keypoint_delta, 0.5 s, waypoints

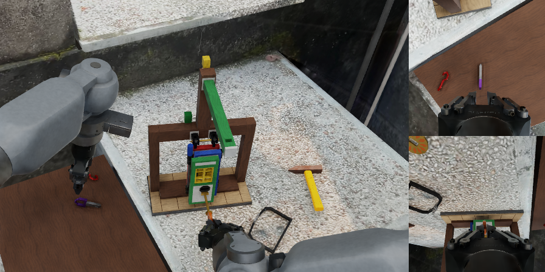R 68 790 552, -15 60 78, -99 -2 -17, 6. L -232 793 633, -19 98 1, 0 1 -100, 22. Camera 869, 5 69 72, 100 -7 0

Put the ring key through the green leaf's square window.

R502491509498509493510511495 L499500500500501497501500506
